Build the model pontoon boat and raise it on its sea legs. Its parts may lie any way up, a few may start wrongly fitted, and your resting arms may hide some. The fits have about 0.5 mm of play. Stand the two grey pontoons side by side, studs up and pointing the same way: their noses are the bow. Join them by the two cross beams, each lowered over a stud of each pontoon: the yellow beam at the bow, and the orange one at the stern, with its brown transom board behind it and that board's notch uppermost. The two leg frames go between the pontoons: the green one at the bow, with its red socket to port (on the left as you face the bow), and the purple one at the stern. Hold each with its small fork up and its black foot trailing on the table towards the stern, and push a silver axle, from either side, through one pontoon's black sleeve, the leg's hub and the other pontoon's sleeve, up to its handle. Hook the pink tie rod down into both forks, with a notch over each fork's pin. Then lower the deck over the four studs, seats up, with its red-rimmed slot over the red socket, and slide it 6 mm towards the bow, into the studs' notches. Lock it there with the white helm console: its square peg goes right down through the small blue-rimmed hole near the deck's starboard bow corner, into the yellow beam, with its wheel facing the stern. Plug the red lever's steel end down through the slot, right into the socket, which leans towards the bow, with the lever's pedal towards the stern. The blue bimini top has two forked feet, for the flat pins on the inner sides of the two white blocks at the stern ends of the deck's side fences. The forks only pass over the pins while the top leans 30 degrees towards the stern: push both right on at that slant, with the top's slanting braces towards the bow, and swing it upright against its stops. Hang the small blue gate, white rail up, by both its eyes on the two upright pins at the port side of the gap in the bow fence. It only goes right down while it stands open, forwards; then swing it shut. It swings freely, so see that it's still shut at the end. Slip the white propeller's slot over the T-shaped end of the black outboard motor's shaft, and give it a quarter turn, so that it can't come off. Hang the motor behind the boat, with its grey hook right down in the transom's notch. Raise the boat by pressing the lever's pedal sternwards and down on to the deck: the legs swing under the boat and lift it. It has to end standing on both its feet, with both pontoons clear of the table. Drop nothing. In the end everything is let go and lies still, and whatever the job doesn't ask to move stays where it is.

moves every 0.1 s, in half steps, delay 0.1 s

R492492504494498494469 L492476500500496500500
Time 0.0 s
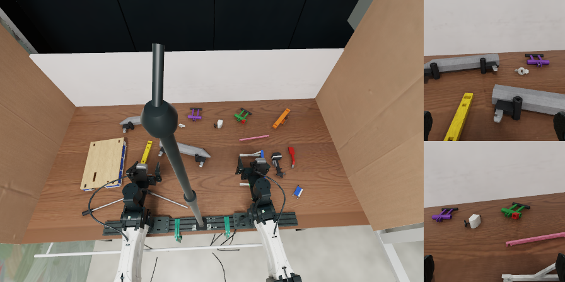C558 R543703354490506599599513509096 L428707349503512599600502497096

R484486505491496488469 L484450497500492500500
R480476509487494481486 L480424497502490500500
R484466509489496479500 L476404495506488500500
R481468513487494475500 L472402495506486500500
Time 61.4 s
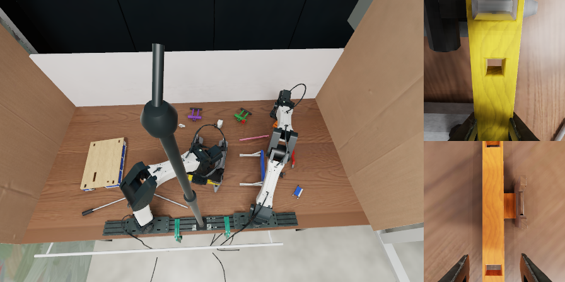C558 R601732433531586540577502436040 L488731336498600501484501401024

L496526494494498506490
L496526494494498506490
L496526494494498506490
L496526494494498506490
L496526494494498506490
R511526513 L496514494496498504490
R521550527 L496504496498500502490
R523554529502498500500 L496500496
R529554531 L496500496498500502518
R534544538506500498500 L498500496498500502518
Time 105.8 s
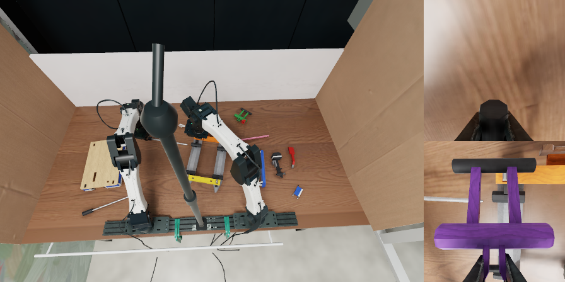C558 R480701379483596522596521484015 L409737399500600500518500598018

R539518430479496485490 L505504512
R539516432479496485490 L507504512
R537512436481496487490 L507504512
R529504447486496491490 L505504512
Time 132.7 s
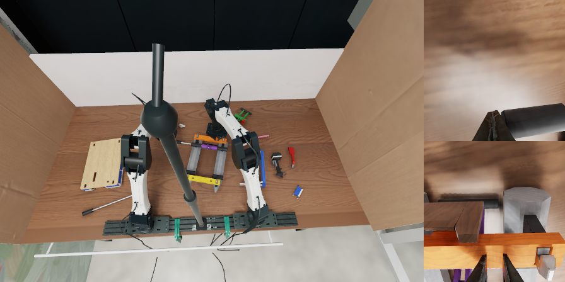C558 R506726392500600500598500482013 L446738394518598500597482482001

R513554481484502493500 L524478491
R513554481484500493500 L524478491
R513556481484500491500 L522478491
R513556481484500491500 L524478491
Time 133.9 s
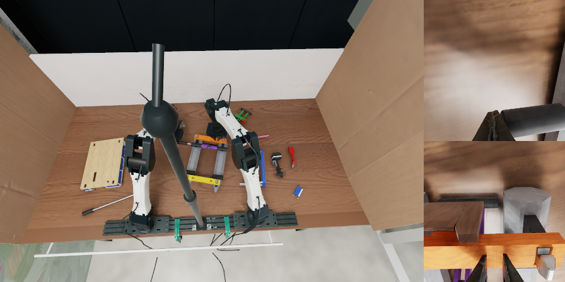C558 R506726392500600500598500482013 L455738392519598500597482482001

R513554481484500491500 L524484493
R513556481484500493500 L524486495
R513556481484502493500 L524488495
R513554481484502491500 L524490497
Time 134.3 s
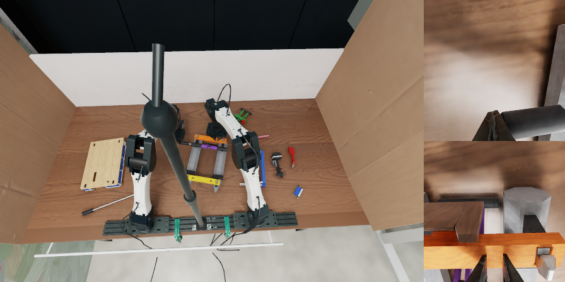C558 R506726392500600500598500482013 L457738392519598501597482482001

R513554481484500491500 L524492499502498502500
R513556481484500493500 L524492499
R513556481484500493500 L526492499
R513556481484502491500 L526494497
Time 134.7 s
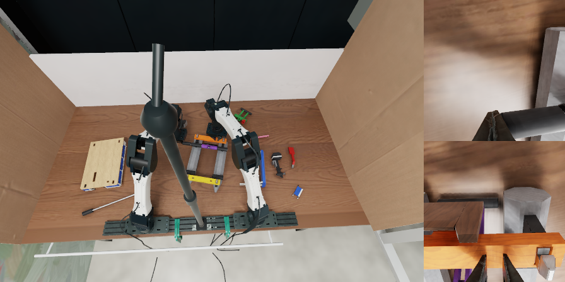C558 R506726392500600500598500482013 L460737392519598502597482482002

R513556481484502491500 L526496495
R513556481484500491500 L528496495
R513556481484500493500 L524496491500502498500
R513554481484500493500 L521496487496504494500
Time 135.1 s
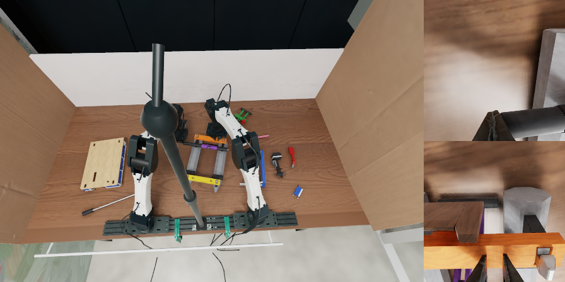C558 R506726392500600500598500482013 L460737392517599502597484483002

R513556481484502493500 L521496487496504494500
R513556481484502493500 L521496489498504494500
R513556481484500491500 L522496491498504494500
R511554481484500491500 L522496491498504494500
R513556481484502493500 L522496491498502494500
R511556481484502493500 L522496491498502494500
R513556481484502493500 L522496491498504494500
R513556481484500493500 L522496491498504494500
R513554481484500493500 L522496491498502494500
R513556481484502493500 L522496491498502494500
R513556481484502491500 L522496491498502494500
R513554481484502493500 L522496491498504494500
R513554481484500493500 L522496491498504494500
R513556481484500493500 L520496491498502494500
R511554481484500493500 L520496491498502494500
R511554481484502491500 L520496491498502494500
R513556481484502491500 L520496491498504494500
R511556481484500493500 L520496491498504494500
R511554481484500493500 L520496491498504494500
R513556481484500491500 L520496491498502494500
R511556481484502493500 L520496491498502494500
R511556481484502493500 L520496491498502494500
R511554481484500493500 L520496491498504494500
R511556481484500493500 L518496491498504494500
R513556481484500493500 L518496493498502494500
R513528487488502493500 L496478500502502496500
R512500495492504494500 L472460509508500496500
R510474504498504494500 L488432505508500500500
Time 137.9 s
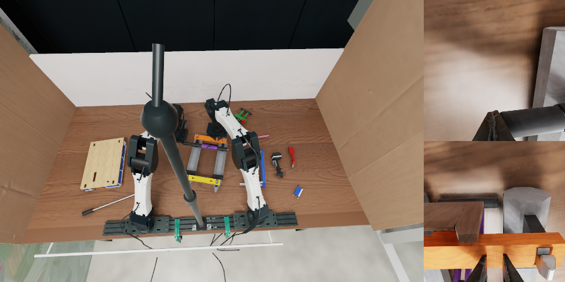C558 R506726392501600499598499482013 L461737392518598501597483483002

R507448514504506496500 L500406506512498505500
R522440543518510497500 L480410497512488507500
R537446562526512493500 L459426484510478508500
R546468552522514491500 L447450481506476510500
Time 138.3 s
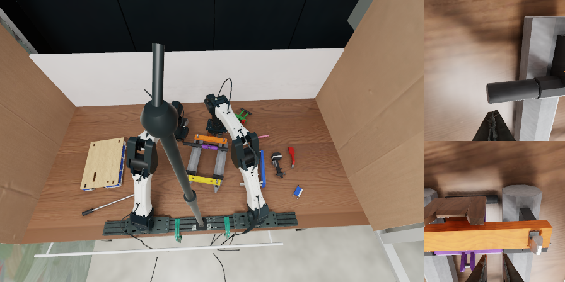C558 R507719394501600501598499480013 L462728389519598499597481483002

R546480548521514489540 L427482470502468510500
R542484548521514489540 L408508464498458508500
R530484541518510491535 L415508474500462508500
R532484544518512491517 L415498472502462510532
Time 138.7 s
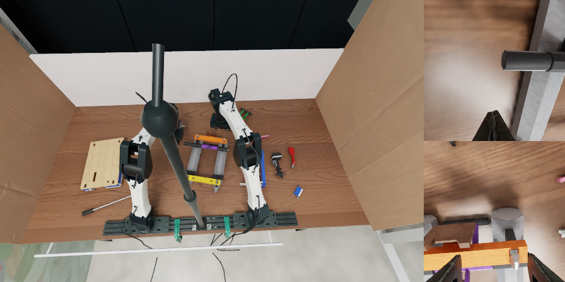C558 R512715401505599511597498475057 L456726383520598499598480496002

R534486546518512491507 L416492464504460510532
R532488546518512491500 L418492460502462510515
R542488550520512491500 L410492460503458512500
R547488558525514489500 L406496457501456512500
